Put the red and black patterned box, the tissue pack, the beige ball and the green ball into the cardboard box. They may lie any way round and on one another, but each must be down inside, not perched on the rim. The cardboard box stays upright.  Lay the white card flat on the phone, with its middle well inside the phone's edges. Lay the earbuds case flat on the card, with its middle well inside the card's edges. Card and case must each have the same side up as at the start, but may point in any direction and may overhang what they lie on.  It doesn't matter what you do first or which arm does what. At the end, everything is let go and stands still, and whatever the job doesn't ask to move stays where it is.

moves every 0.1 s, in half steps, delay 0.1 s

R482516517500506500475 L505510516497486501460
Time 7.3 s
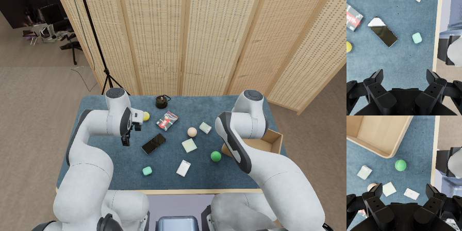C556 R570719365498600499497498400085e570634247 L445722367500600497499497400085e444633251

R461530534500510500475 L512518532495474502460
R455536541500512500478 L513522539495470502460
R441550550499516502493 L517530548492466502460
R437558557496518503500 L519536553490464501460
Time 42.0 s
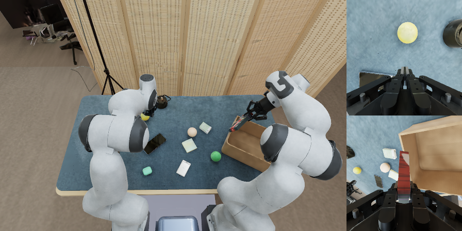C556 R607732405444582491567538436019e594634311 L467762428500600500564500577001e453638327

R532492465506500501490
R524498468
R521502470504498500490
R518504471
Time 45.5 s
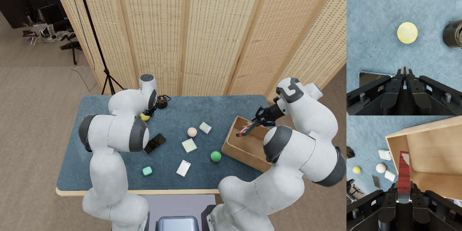C556 R616734398443582496566543438019e595633308 L467762428500600500564500577001e453638327

R501570503
R498586499
R497594496
R498598495
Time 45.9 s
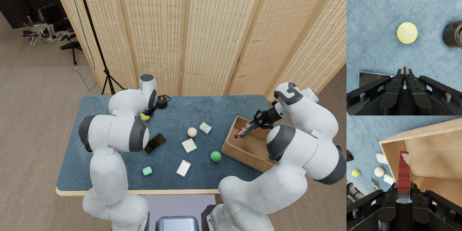C556 R616744399442581498564544437019e599636310 L467762428500600500564500577001e453638328

R499600493
R502596492
R503584490497494496490
R506572489497494496490
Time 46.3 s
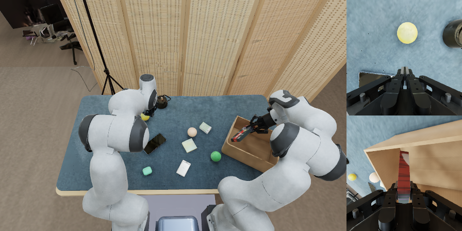C556 R616758400440580499562545436019e604640314 L467762428500600500564500577001e453638328

R506548489498494495490
R507538488497492494490
R507532488498492492490
R506530489498492492490
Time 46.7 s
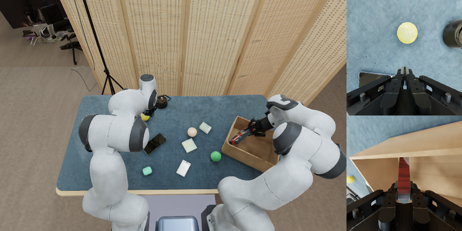C556 R616765400439579499561546436019e608643317 L467762428500600500564500577001e453638328

R506530489498492492490
R505530487497492494490
R505530487497492494490
R505530487497490494490
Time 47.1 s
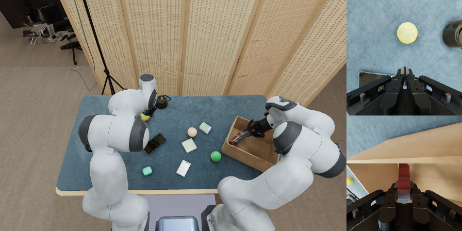C556 R616768400440580500561546436019e609644318 L467762428500600500564500577001e453638328

R507530488497490494490
R507522488497490494490
R506516489498492495490
R507510490499492493490
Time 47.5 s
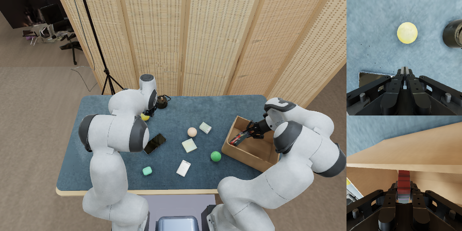C556 R615771400439580499561546436019e610645319 L467762428500600500564500577001e453638328

R507508490499492493490
R507506490497492494490
R506506489497492494490
R505504491498494495490
